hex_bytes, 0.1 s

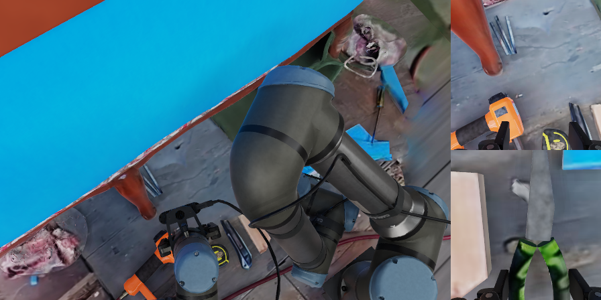R 177 1240 246, 7 99 -10, 87 -1 49, 60. L -94 1019 192, -14 91 40, 95 0 33, 61. Camera 1268, 0 93 37, 100 0 0

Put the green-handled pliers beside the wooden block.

7FE80380C800800800C4D8008008008008008004DA
